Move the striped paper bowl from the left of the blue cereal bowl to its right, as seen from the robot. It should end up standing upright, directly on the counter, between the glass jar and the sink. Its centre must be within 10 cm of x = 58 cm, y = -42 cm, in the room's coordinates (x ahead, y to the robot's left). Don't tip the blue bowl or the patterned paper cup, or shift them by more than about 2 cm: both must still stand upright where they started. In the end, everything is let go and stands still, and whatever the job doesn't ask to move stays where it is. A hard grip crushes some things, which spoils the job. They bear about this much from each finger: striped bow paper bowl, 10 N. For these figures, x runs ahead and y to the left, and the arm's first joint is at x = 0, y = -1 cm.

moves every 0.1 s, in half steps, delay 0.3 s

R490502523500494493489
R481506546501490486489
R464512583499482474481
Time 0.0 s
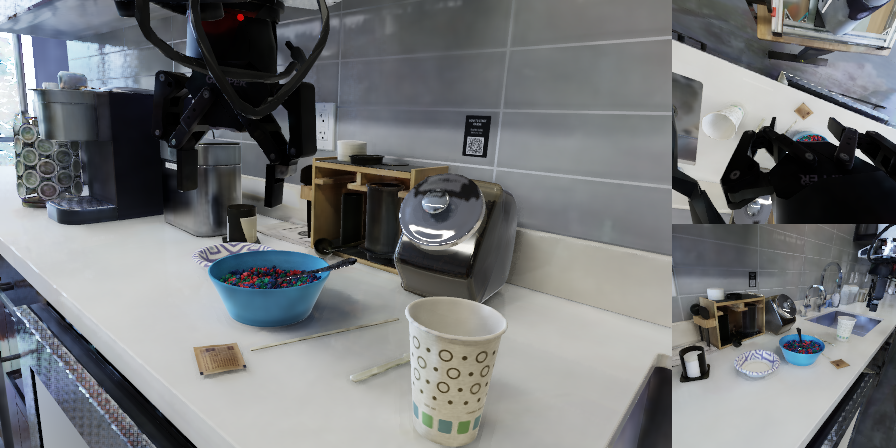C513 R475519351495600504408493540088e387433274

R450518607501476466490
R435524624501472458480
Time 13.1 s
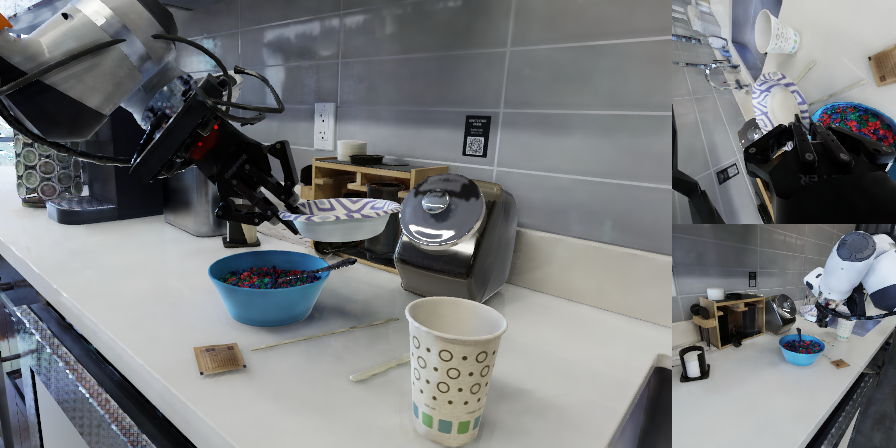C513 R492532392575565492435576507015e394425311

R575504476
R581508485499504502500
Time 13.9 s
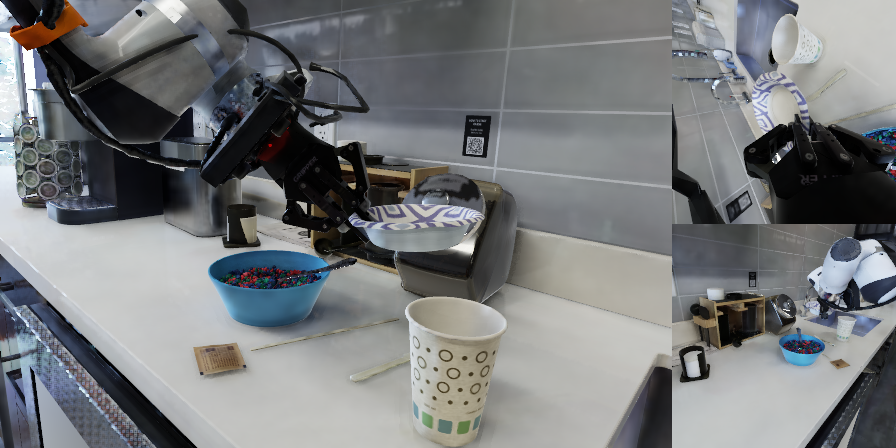C513 R514532383574566486435575512015e404425315

R583518502
R583530502
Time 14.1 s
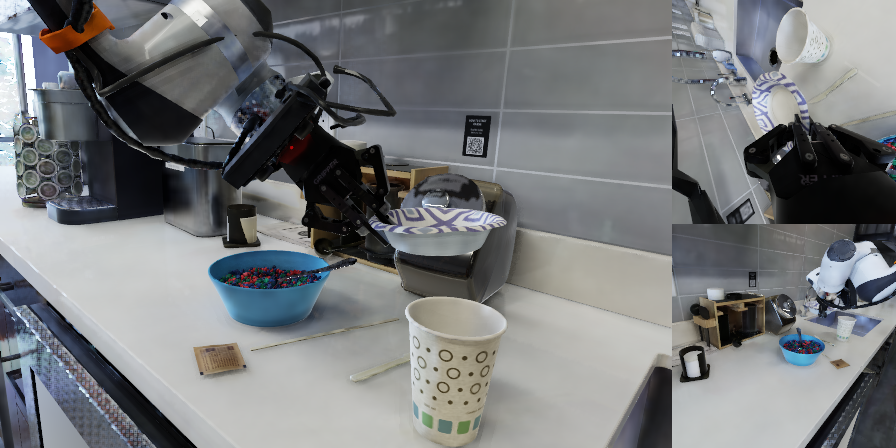C513 R519532382573566486435575513015e409426317

R583538502499500502500
R589546501
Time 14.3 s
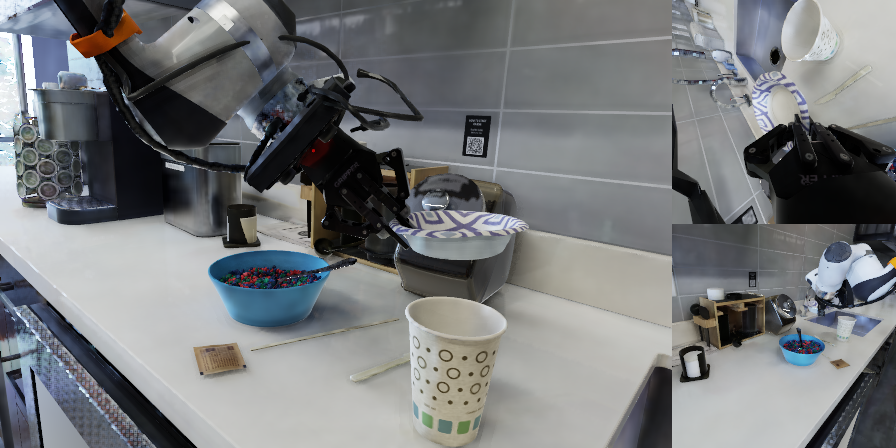C513 R525533382573567485435575514015e414426318

R575540503
R566554505
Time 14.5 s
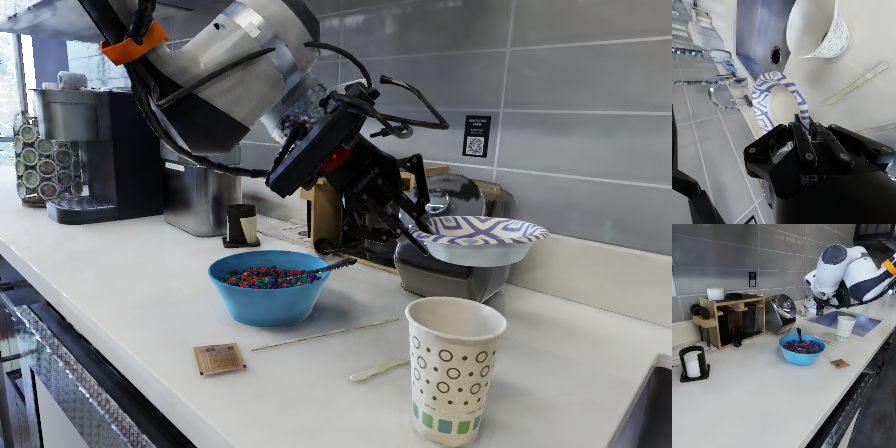C513 R531535381573567484434574514015e419427320

R558568506504498501500
R555580503
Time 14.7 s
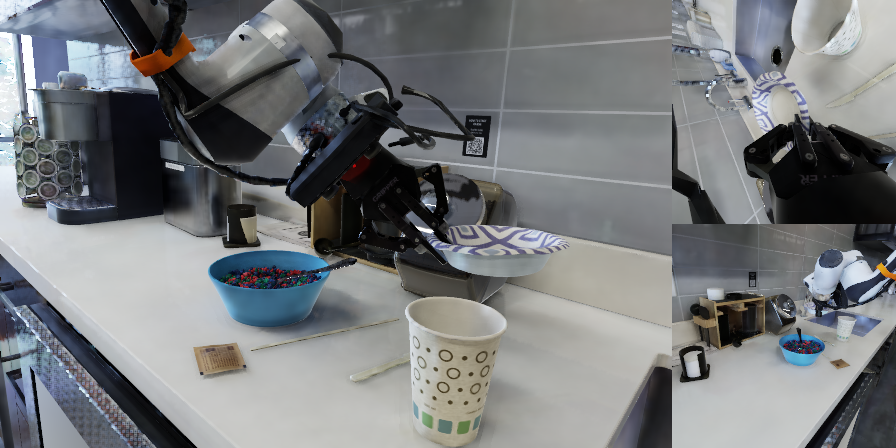C513 R535537381572567484434574514015e423428321

R542564504
R534564505
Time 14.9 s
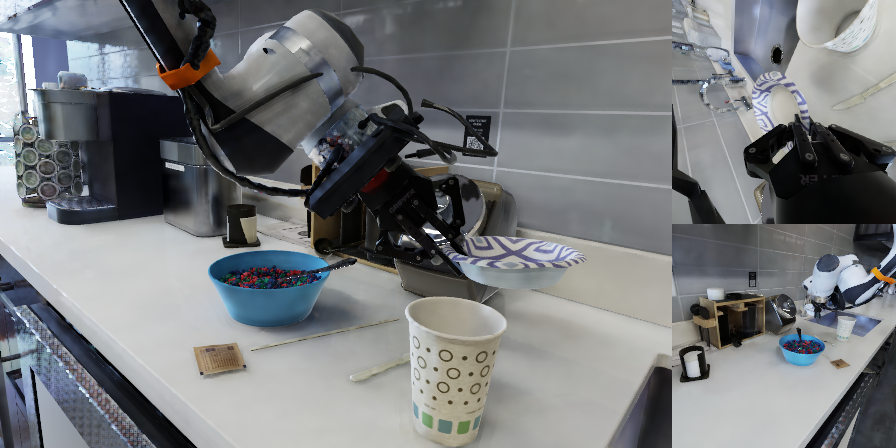C513 R541541380572568483434574513015e429431323

R524558508
R518554509
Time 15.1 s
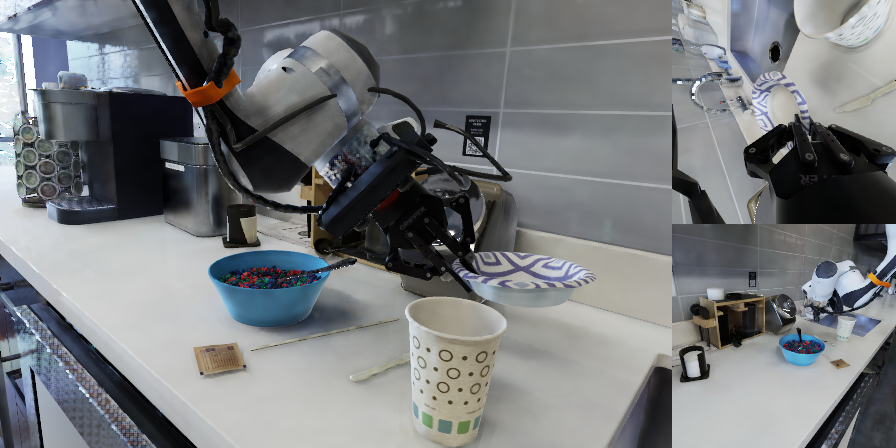C513 R544547380571568484433573513015e434433324

R515546506
R512540507
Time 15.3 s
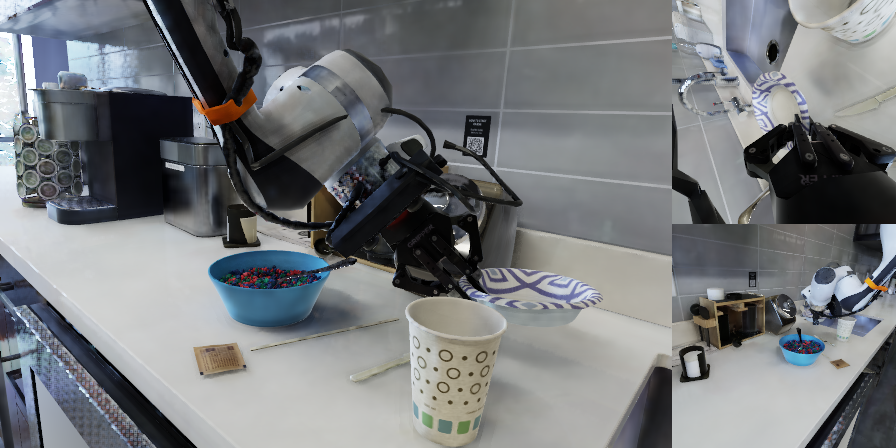C513 R546552380571568484433573513015e438435325

R510532507
R508526509
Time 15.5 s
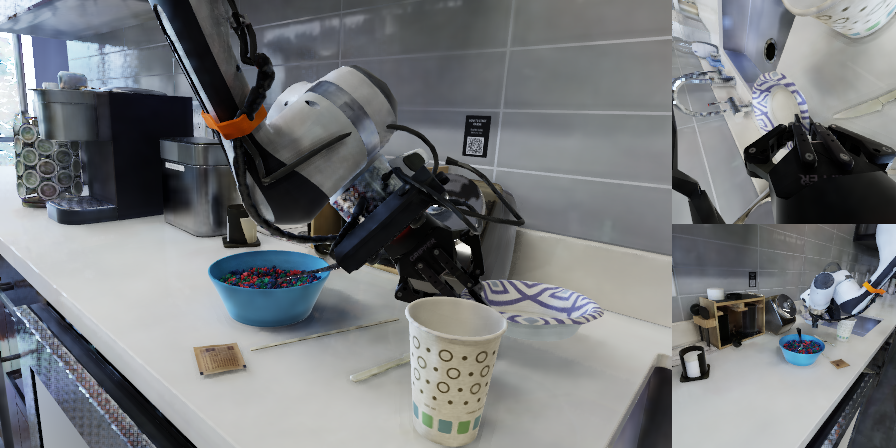C513 R547556380571569484433573513015e441437326

R507520508
R507516508
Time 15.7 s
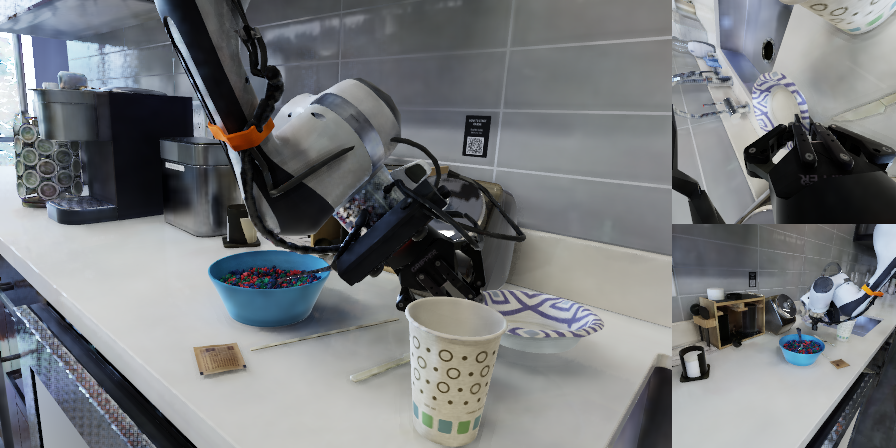C513 R548559380571569484432573513015e443438327

R505516506
R505516506
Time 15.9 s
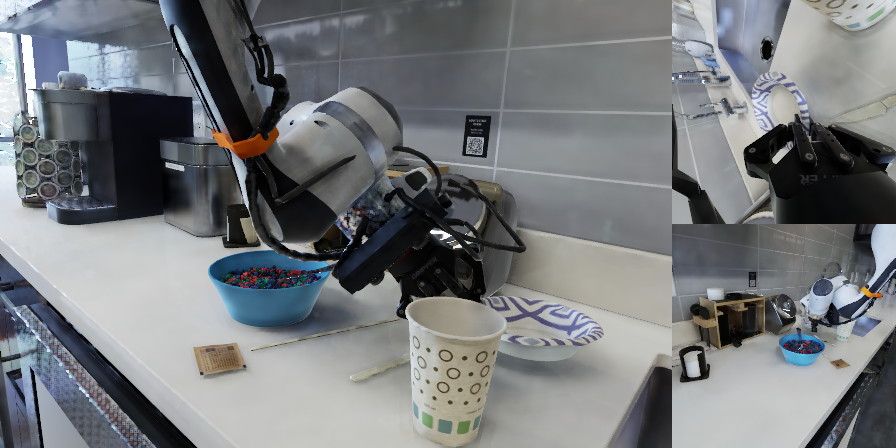C513 R548561380571569484432573513015e444439328

R502512507
R502510507
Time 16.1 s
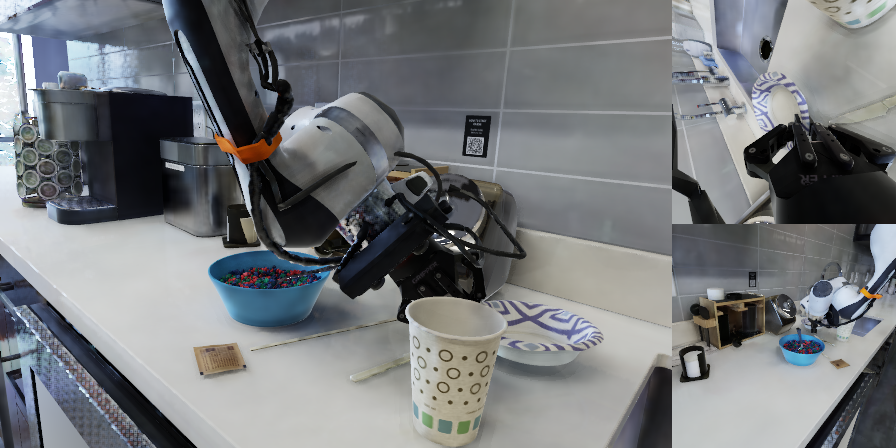C513 R548563380571569484432572513015e445440328

R505504506
R505500506
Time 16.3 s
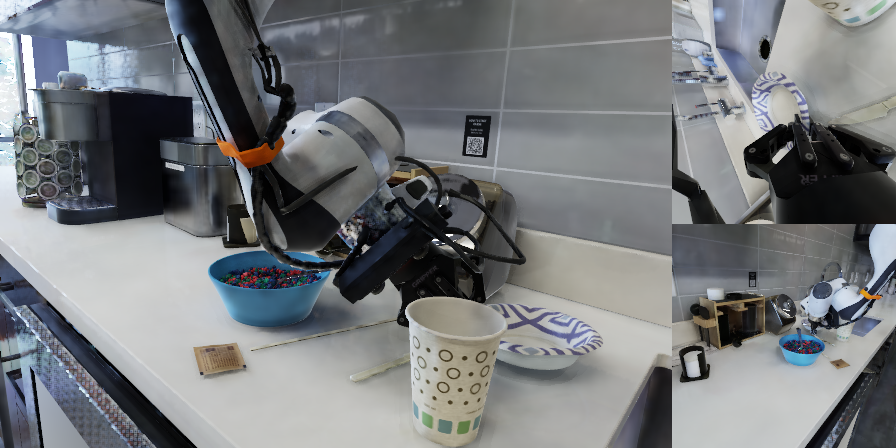C513 R548564380571569484432572513015e446440328

R504498505
R504498505
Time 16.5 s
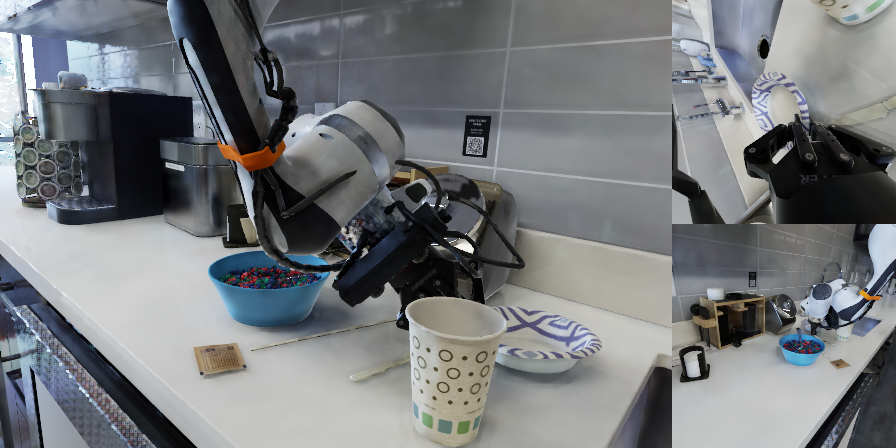C513 R548565380571569484432572513015e446441328

R504498505
R502500504
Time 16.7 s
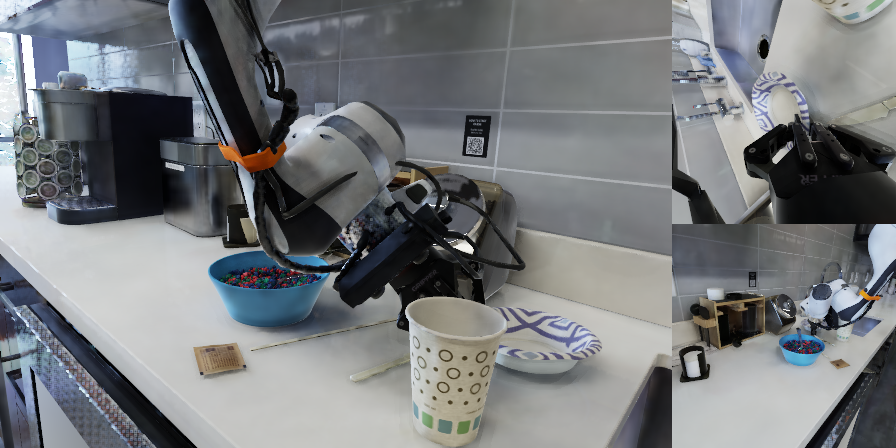C513 R548565380571569484432572513015e446441329

hold
hold
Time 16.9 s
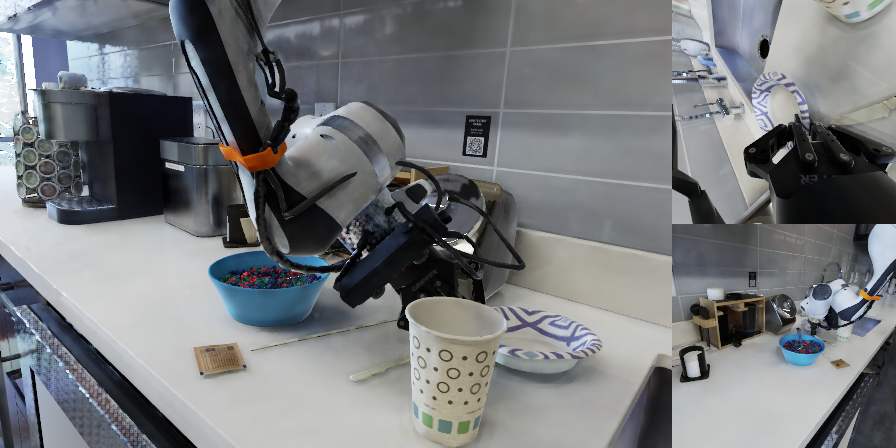C513 R548565380571569485433573513015e446441329

hold
hold
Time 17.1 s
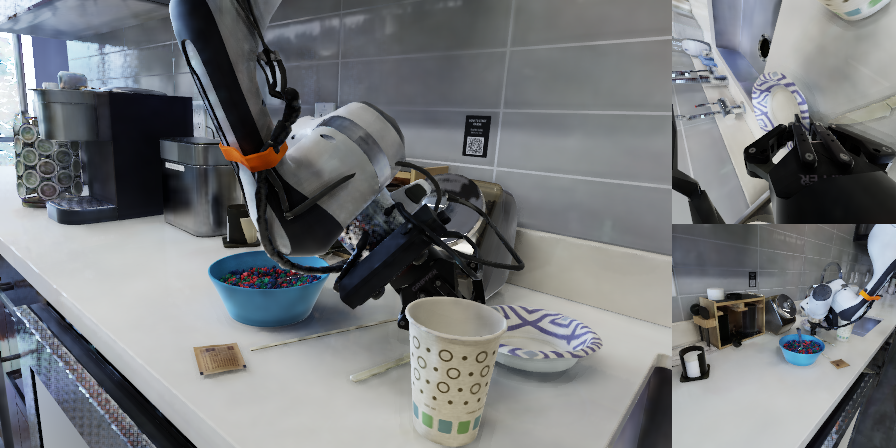C513 R549565380572568485433573514015e446441329

hold
R500498500499500502507
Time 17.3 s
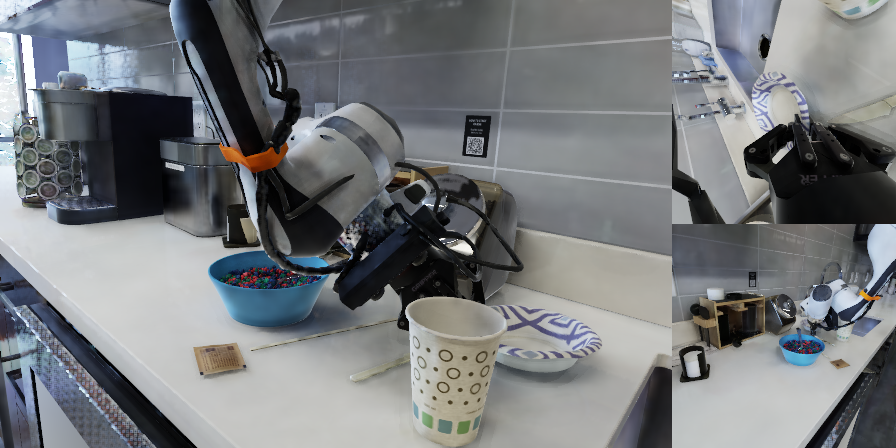C513 R549565381572568485434573514015e446441329

R500496500499500502507
R496494502499500502511
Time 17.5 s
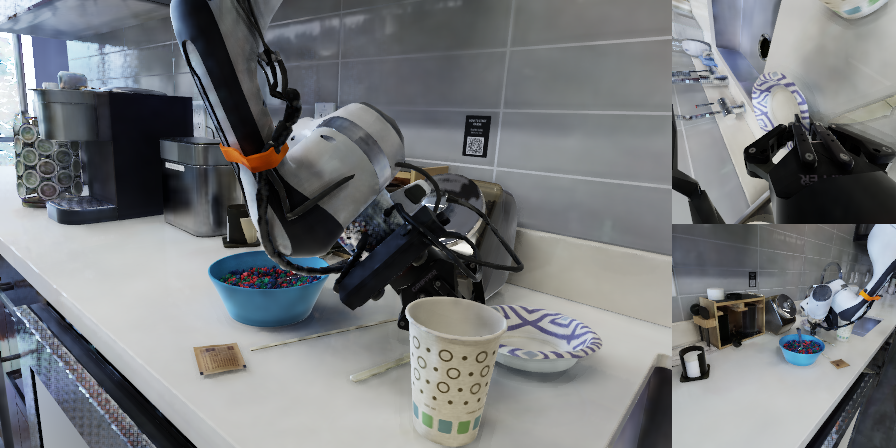C513 R549565381572568485434573514015e446441329

R492494501499500502506
R480486503
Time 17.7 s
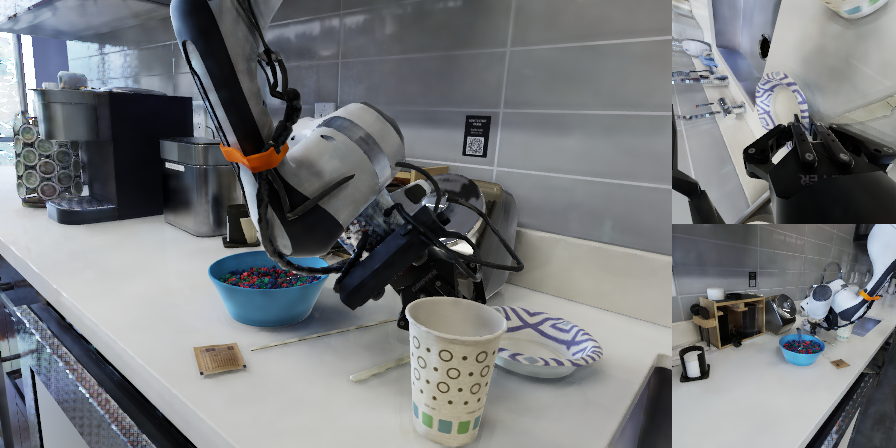C513 R549565381572568485434574514019e446441329

R468480503
R449464505
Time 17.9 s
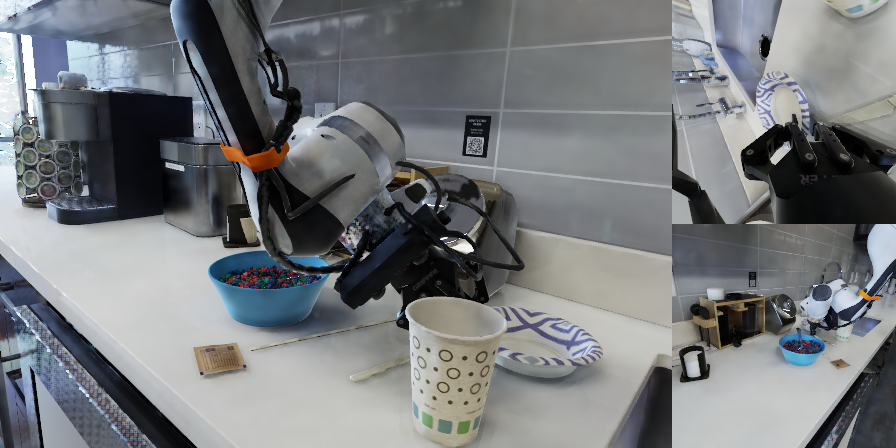C513 R549564381572568485434574514026e446441329

R430450503
R413428500496502502517
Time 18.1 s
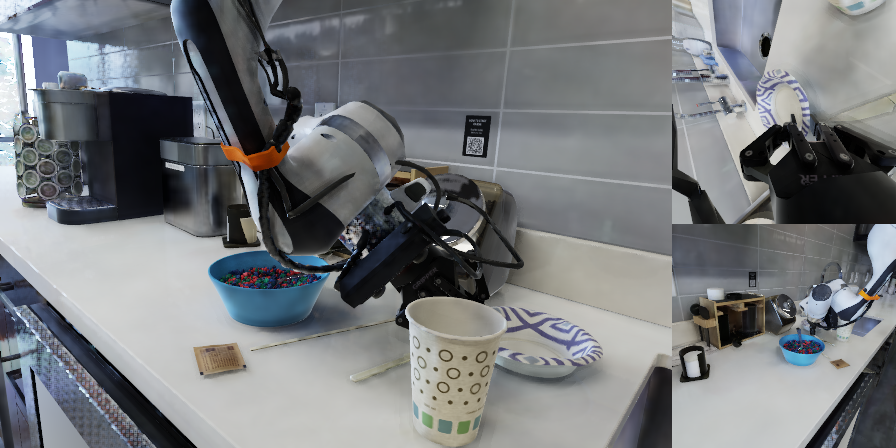C513 R549564382572568486434574514028e446441329

R401412496496502502517
R400398490494502501539
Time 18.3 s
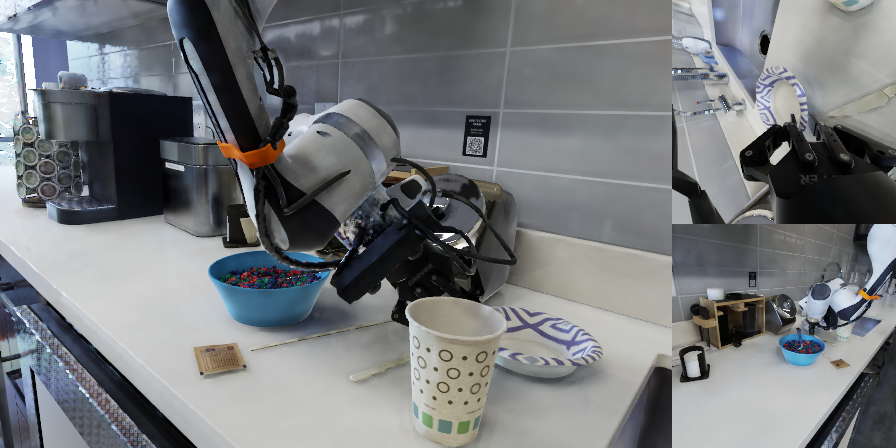C513 R547563384572568486434573515028e445440329

R405392484493502500530
R419402475490502500540
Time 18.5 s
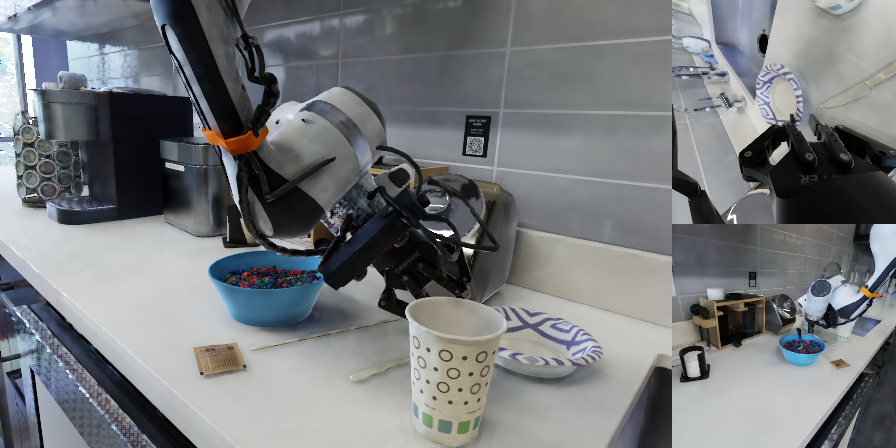C513 R542559386572569488433573516035e441438329

R433416470488504499531
R452446464488504499523
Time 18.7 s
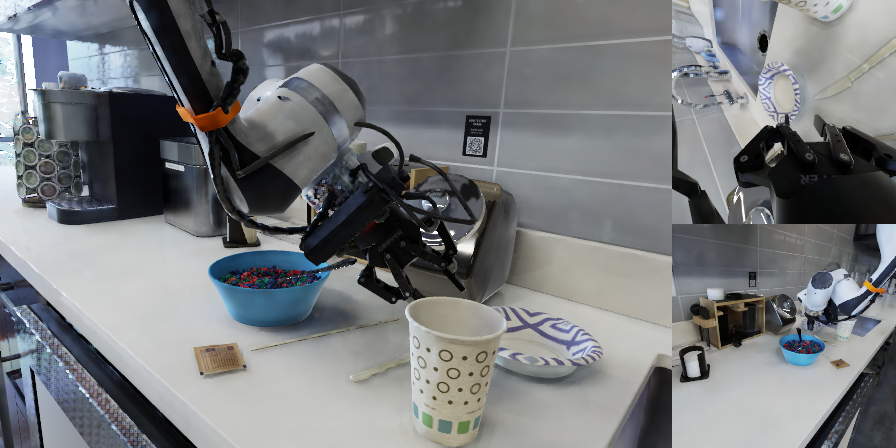C513 R537553389571569489433572516052e434434327

R465472464490504500514
R473490465489504502506
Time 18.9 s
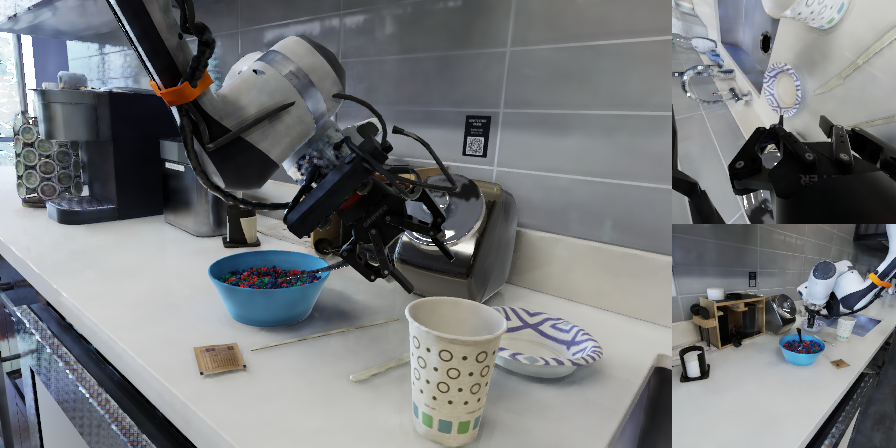C513 R532545390572569489433572516070e428431325

R478498469490504503500
R481498471490504503500
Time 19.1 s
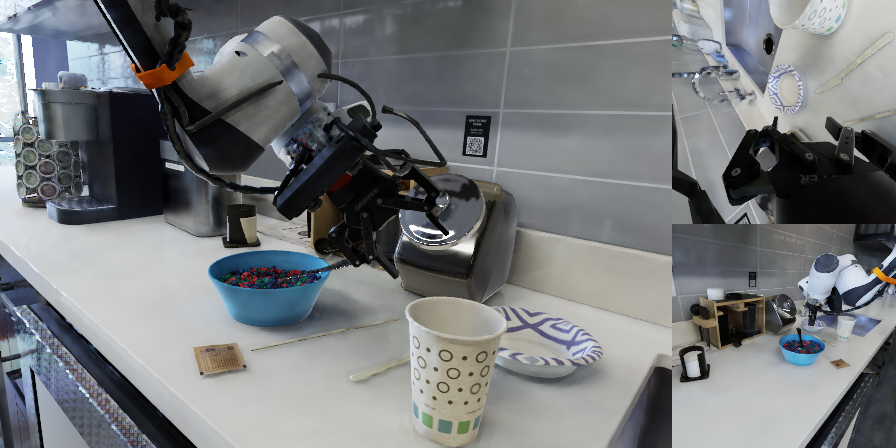C513 R530541389572568489434573516085e424429323

R483496472492504501500
R484494478493502500500
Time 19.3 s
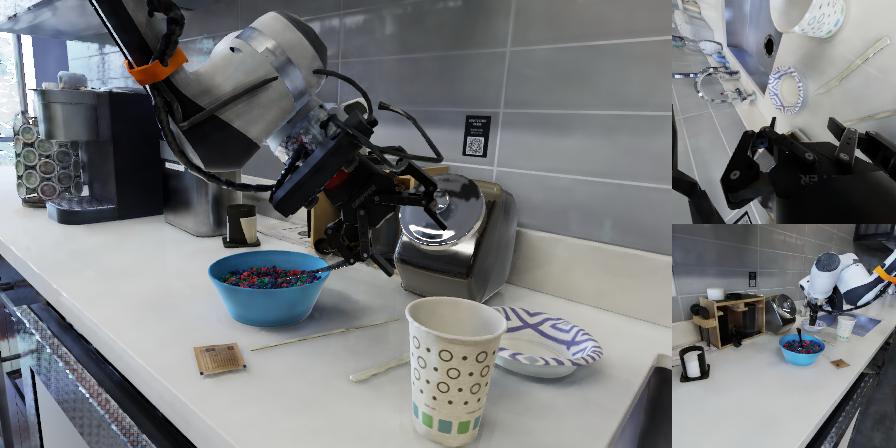C513 R529541389572568489434573516088e423429323

R489494484
R493494490
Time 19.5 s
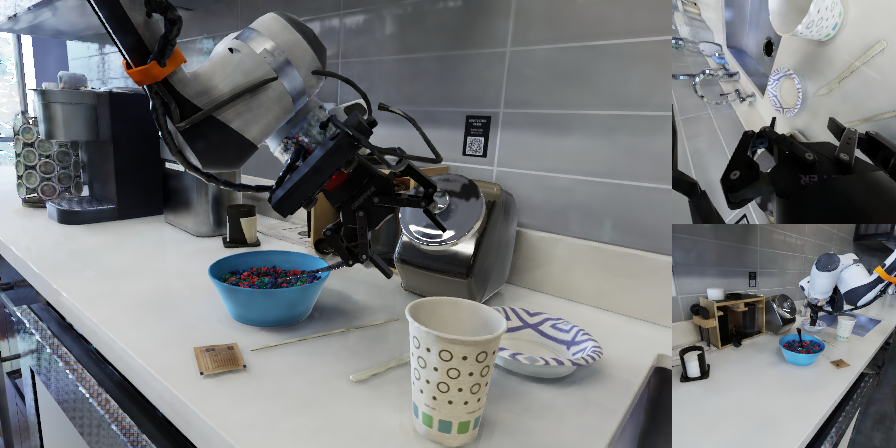C513 R529541388572569488433573516088e423429323

R499498494
hold
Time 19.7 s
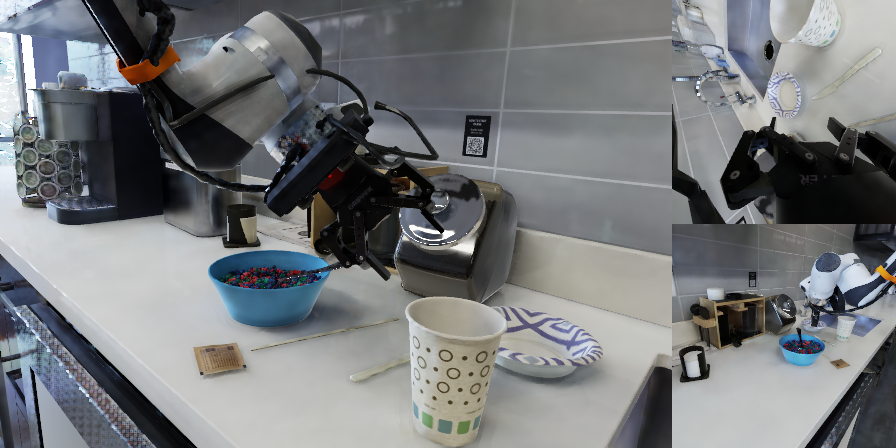C513 R528541386572568486433573514088e422429322

R504502501
R503502502
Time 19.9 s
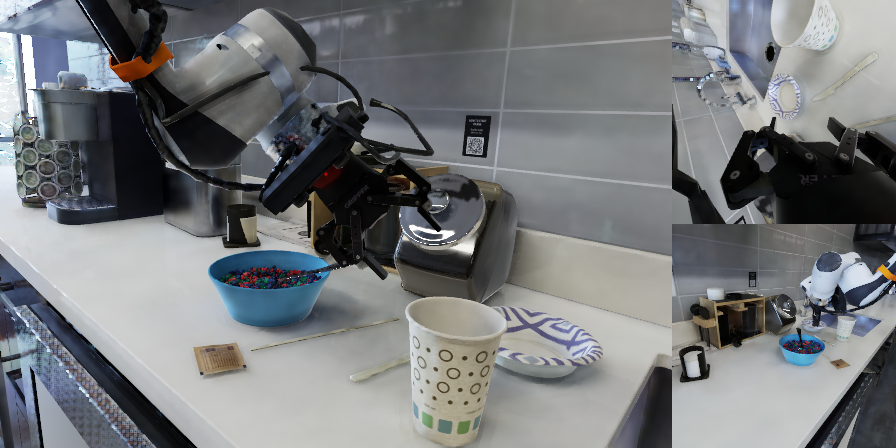C513 R527540385572568485433573514088e421428322

R502502504
R501502506
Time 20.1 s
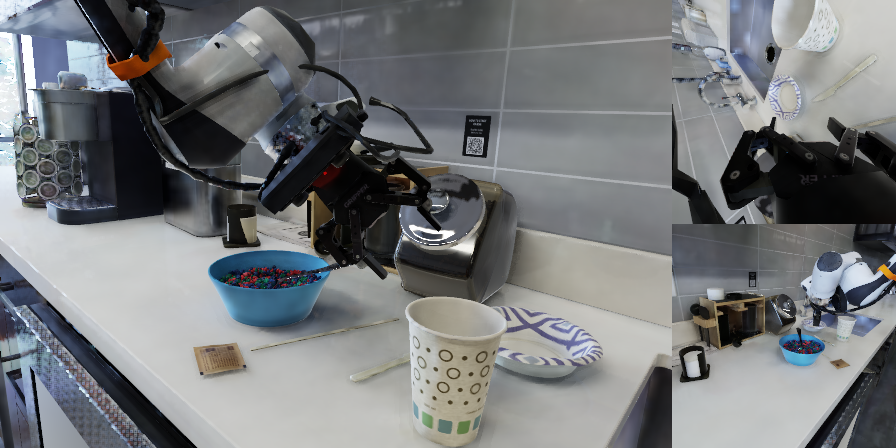C513 R527540385572568485434573514088e420428321

R502502504
R502502504
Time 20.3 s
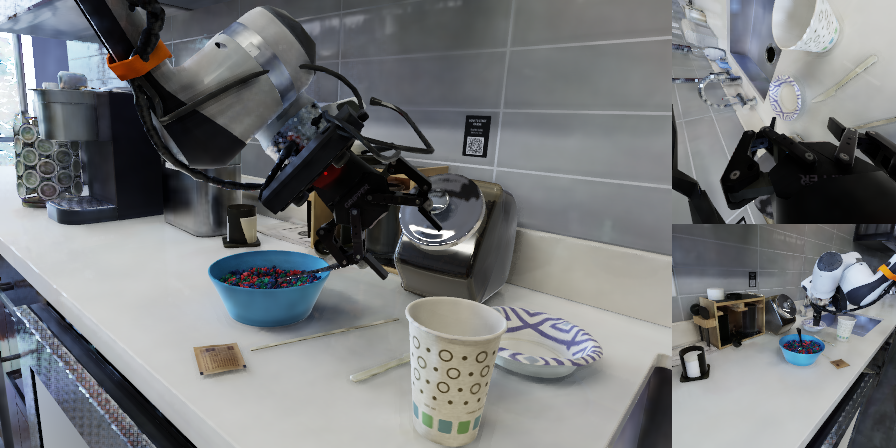C513 R527540385572568485434573514088e420428321

R502502504
R502502504
R502502504
R502502504
R502502504
R502502504
R502502504
R502502504
R502502504
R502502504
R502502504
R502500504
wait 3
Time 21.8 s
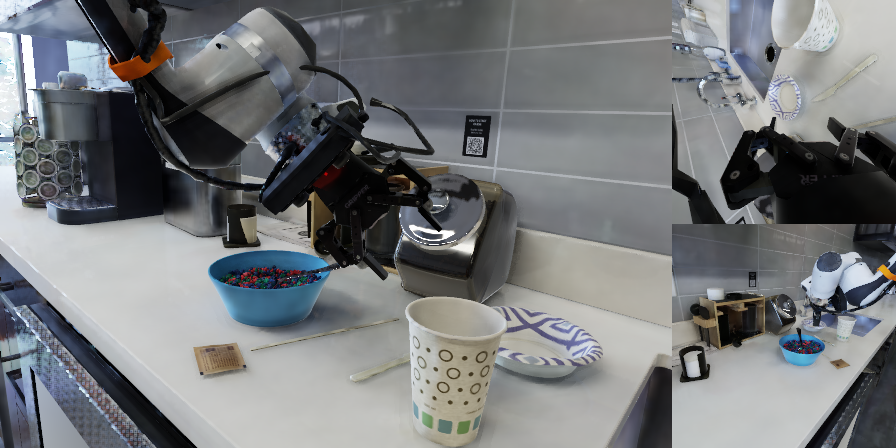C513 R527540385572568485433573514088e421428322

hold
hold
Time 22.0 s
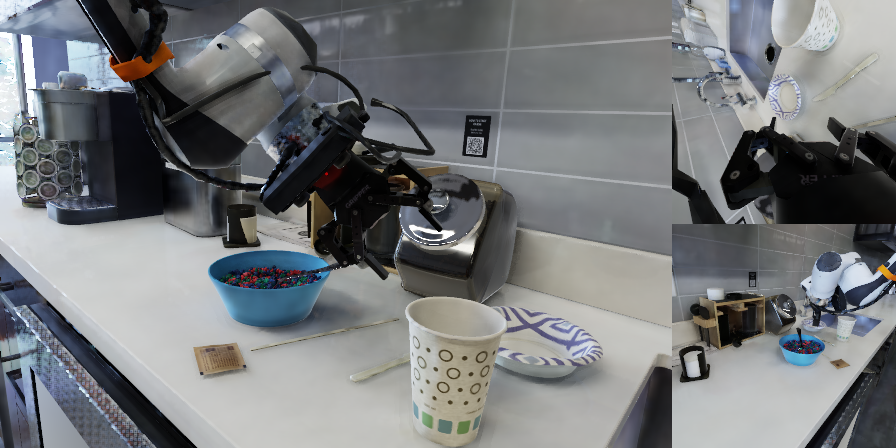C513 R527540385572568485433573514088e421428322

hold
hold
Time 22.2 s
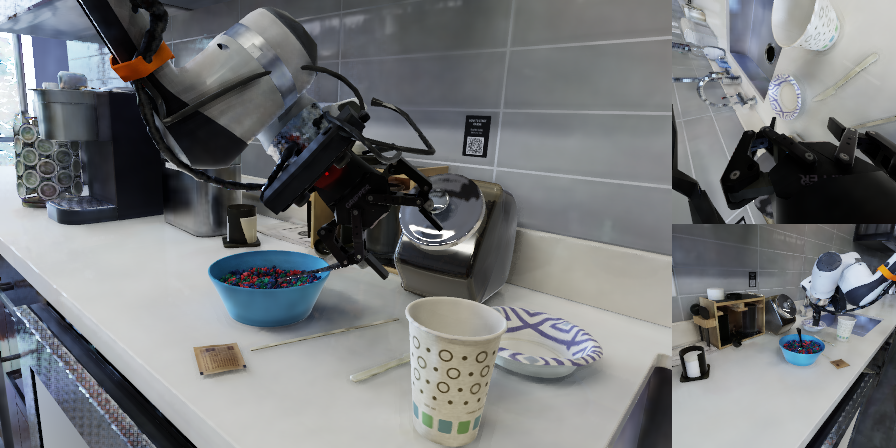C513 R527540385572568485433573514088e421428322

done
